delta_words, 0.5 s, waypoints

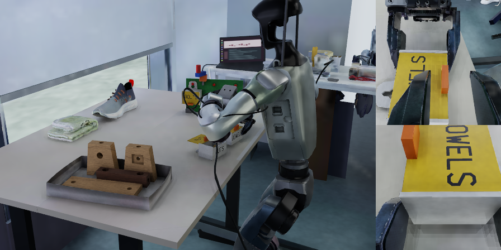R 167 520 1423, -49 52 -70, -82 0 57, 56. L 155 451 1361, 51 49 71, 82 -1 -58, 24. Camera 549, 0 33 94, 100 0 0

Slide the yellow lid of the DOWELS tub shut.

R right 25 up 22 away 62 tipaway 4 cw 2 tipleft 3 close 40 L left 18 up 35 near 17 tipaway 1 cw 1 close 1
